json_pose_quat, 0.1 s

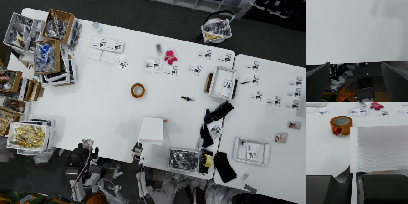R 412 -45 196, 99 11 0, 11 -99 2, 4. L 280 272 307, 48 -2 -88, -2 -100 1, 87. Camera 658 -103 1503, 5 2 -100, 23 -97 0
{"right": {"position": [0.412, -0.045, 0.196], "rotation": [0.030, -0.706, -0.045, -0.707], "gripper": 0.004}, "left": {"position": [0.280, 0.272, 0.307], "rotation": [0.010, 0.968, -0.008, 0.249], "gripper": 0.087}}

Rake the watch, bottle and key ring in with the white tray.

{"right": {"position": [0.383, -0.042, 0.207], "rotation": [0.024, -0.701, -0.021, -0.712], "gripper": 0.000}}
